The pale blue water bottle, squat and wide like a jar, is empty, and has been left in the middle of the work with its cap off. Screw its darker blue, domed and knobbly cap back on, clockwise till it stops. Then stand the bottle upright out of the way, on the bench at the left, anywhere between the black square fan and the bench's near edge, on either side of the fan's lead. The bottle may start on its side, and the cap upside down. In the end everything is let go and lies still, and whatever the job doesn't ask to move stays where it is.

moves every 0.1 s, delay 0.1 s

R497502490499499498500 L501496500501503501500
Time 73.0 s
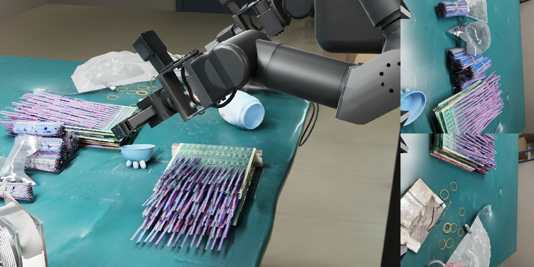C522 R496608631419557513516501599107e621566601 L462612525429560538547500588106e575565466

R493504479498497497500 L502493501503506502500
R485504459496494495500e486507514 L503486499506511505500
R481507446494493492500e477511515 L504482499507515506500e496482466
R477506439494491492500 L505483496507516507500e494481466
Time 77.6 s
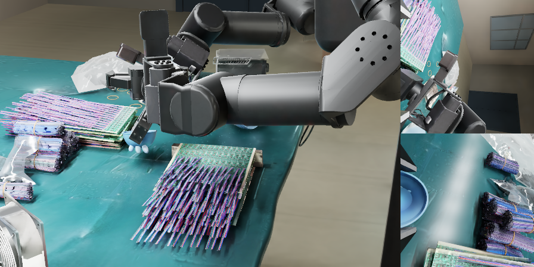C522 R464625545450578463487536592072e560571609 L472585532477513596597498524106e561557446

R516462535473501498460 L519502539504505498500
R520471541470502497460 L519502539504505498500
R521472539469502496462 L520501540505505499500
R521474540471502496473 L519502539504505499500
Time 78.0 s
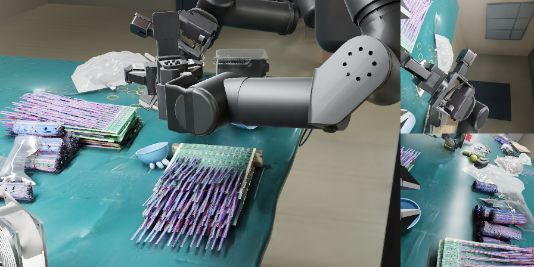C522 R471608557453558434490571570019e569570625 L480586548485507599599495516106e560562451

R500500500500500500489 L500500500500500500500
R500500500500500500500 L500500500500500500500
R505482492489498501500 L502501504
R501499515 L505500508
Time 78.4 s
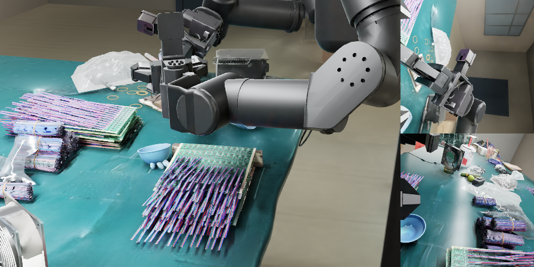C522 R474603560454548425491581558000e573570629 L483586553487506599599495513106e560563454

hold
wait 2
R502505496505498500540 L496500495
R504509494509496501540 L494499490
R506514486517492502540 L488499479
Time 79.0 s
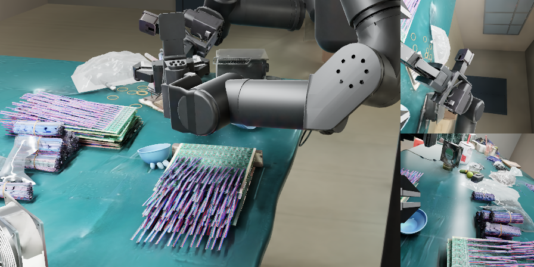C522 R474605562455551427491579561017e573569630 L483586553488505599599494513106e560563454

R508519483524490502540 L484498472
R509518479526489503540 L482499468
R509520480526489503540 L482499468
R508518480523490502539 L484500471
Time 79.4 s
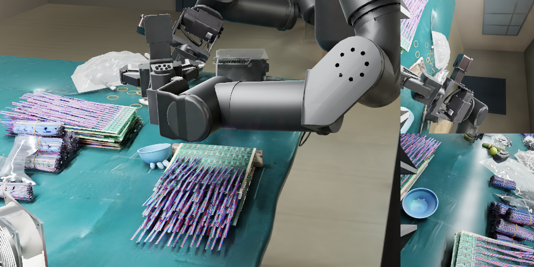C522 R478614557461573443480554582074e568569628 L477585542488505599599494512106e557562451

R507515482520491502526 L485499474
R504511488514493501513 L489499482
R503506492508496501500e487496499 L492499489
R500503498504498501500e492496504 L496499495
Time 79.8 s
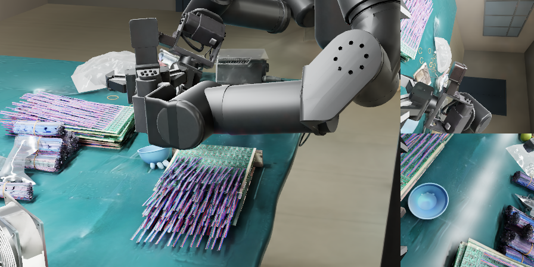C522 R481620551465584458470532590107e561569622 L473585534487505599599494513106e555560448

L498499497
hold
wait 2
R495509498
R490517495501501500500
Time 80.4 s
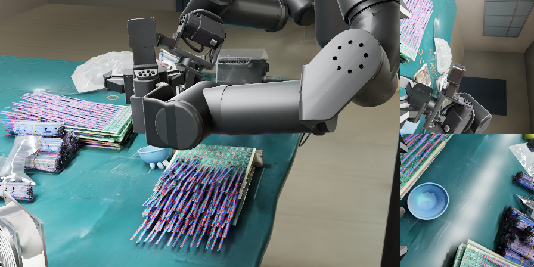C522 R480621551465585460469530590107e559568623 L472584533487505599599494513106e555560448

R486527488
R484533483
R489528485
R492520489
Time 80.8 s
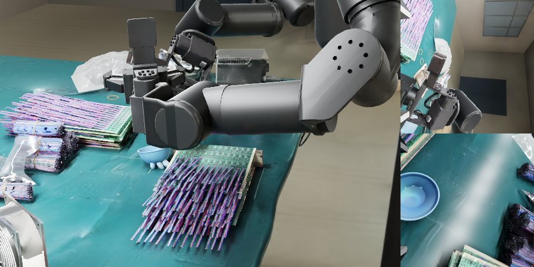C522 R475632547465585461469529591107e555568619 L472584533487505599599494513106e555560448

R494512493e489495499
R496507495e490495503
R497503499
hold
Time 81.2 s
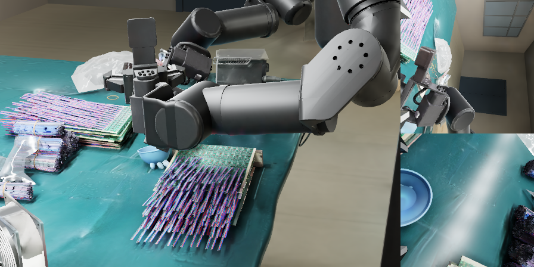C522 R473637544465585461469529591107e552567617 L472584533487505599599494513106e555560448

hold
hold
hold
R500499497499500501481
R500500494498500501481
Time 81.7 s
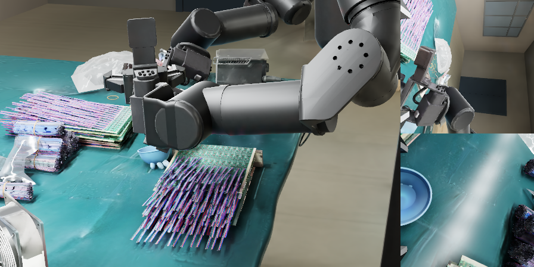C522 R473637544464585461469529591105e551567617 L472584533487505599599494513106e555560448

R501501496499500500485
R502501498
R501500498
R501500498
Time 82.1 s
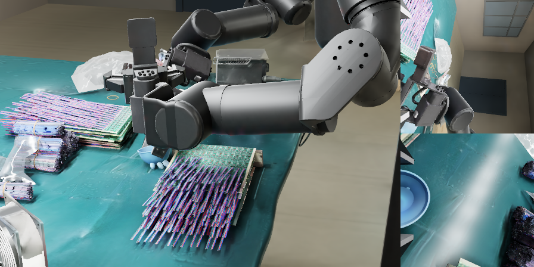C522 R473637543464584460469530590088e551567617 L472584533487505599599494513106e555560448

hold
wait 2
R501500500500500500460
R501500500500500500460
R500500500500500500460
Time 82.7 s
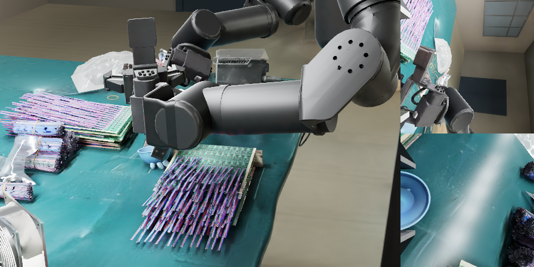C522 R473637543464584460469530590076e551567617 L472584533487505599599494513106e555560448

R500500500500500500460
R500500500500500500460
R500500500500500500460
hold
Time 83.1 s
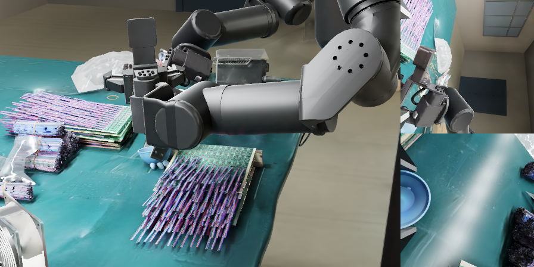C522 R473637543464584460469530590072e551567617 L472584533487505599599494513106e555560448

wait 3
R500493500 L502501505
R500485500 L505501510500501501500
R499471501498500501490 L511501520501501502500
R500462504 L513499527502501503500
R503458514488502499490 L516499530502502503500
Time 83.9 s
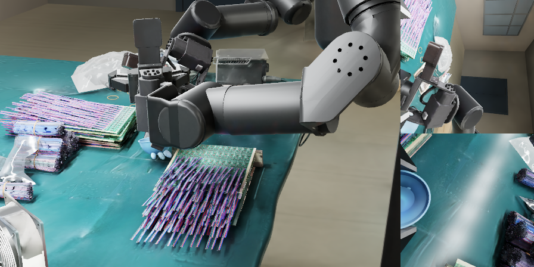C522 R474629543465584459469531590072e553566619 L474585538488505599599496512106e556561450

R506458522478505497490e521496538 L515499530502502503500
R508468537476507496490e530495543 L515499530502502503500
R509471536474507496490 L515499530502502503500
R510474537472507495490 L515499531502502503500
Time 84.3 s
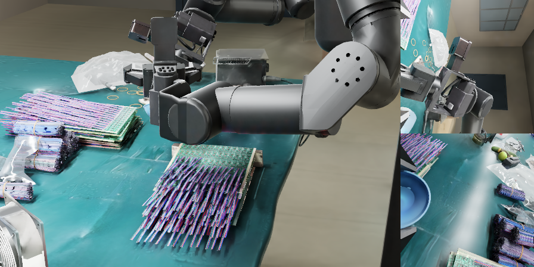C522 R477613551466569437476559577072e560565632 L480586549490504599600500510106e557564454

R510474536472507495490 L515499531502502503500
R510474537473507495490 L515499531502502503500
R510475537473508495490 L515499530502502503500
R510476538473508495490 L514499531502502502500
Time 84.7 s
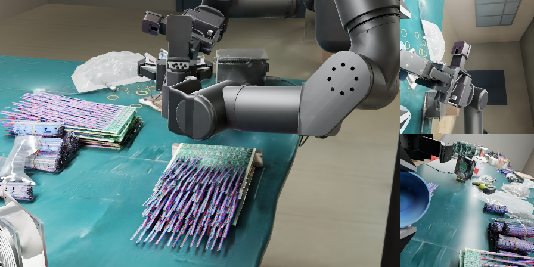C522 R481600564463540416487587547072e573563642 L486587560493502600600505507106e558567460

R511477537473507495490 L512499531501502502500
R510479533475506495490 L507499529
R509482530478506495490 L502499527
R506489520486504497490 L500499519
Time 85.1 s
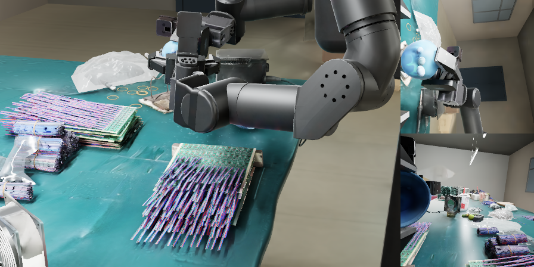C522 R485589578457508410497599511072e581560647 L490587572495501600600507505106e558570465

R504495513492502498490 L500498513
R502497506496501499490 L499500507
R500500504 L500499504e495500499
Le496499497
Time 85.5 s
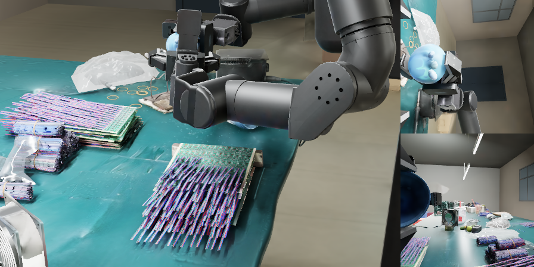C522 R486587582455500411499600500072e583560648 L490587576495501600600507505106e557571468

hold
L500498501
L499498501
hold
hold
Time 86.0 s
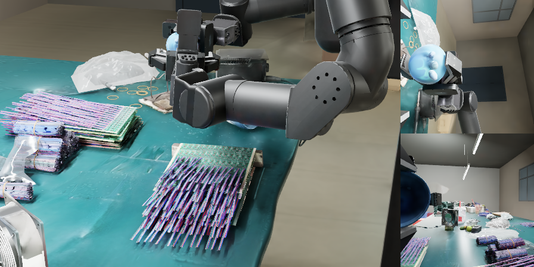C522 R486587582455500411499600500072e583560648 L490587576495501600600507505106e556571467

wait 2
L500500508500500501500
L499500516501500502500
L498500526501500502500
L498500531500499502500
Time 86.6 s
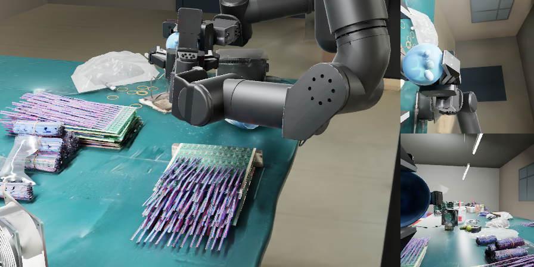C522 R486587582455500411499600500072e583560648 L490587580495500600599509505106e555572470

L499499527e485504510
L500500520e484502504
L500502511
L500502507
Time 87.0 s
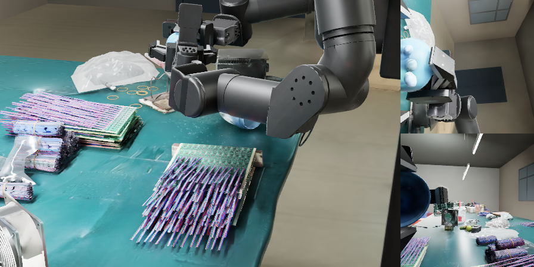C522 R486587582455500411499600500072e583560648 L489586590494500600599510506106e550574474

L500501503
Le496500499
Le496500498
hold
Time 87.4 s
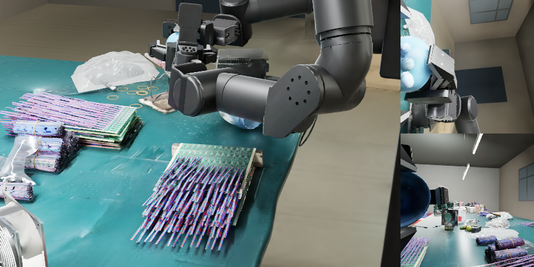C522 R486587582455500411499600500072e583560648 L489586591494500600599510506106e549574474

L500501500500501500460
L500501500500500500460
L499501500500500500460
L500500500500500500460
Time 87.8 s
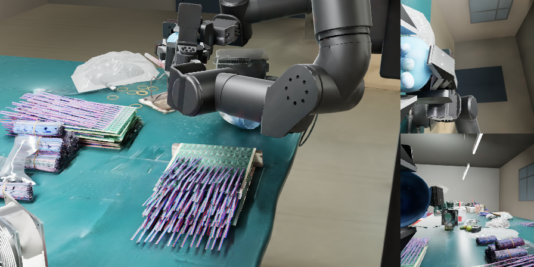C522 R486587582455500411499600500072e583560648 L489586591494500600599510506075e549574474

L500500500500500500460
L500500500500500500460
L500500500500500500460
hold
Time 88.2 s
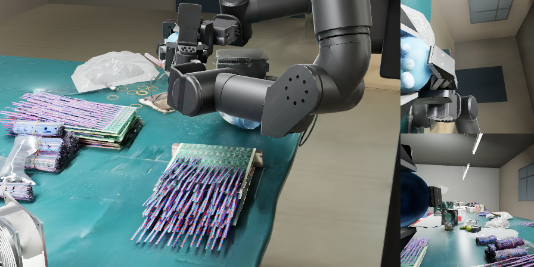C522 R486587582455500411499600500072e583560648 L489586591494500600599510506071e549574474

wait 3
R500500499500500500535
R500500499500500500535
R500500499500500500532
R500500500500500500514
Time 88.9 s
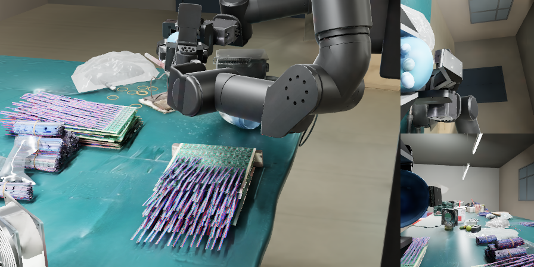C522 R486587582455500411499600500098e583560648 L489586591494500600599510506071e549574474

hold
hold
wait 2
R506500510
R511500520
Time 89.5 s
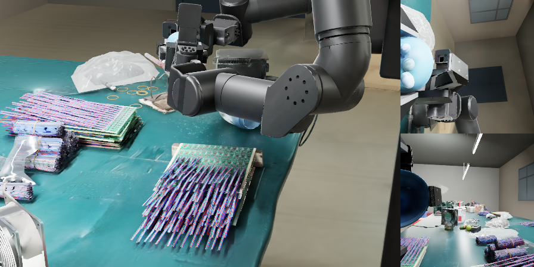C522 R486587583455500411499600500107e584559649 L489586591494500600599510506071e549574474

R521506527507493506500 L501500489
R528511528515487512500 L501500477
R523510520520484515500 L501502470503498488490e509492477
R521510507521481517500 L501503469506496475490e517491480
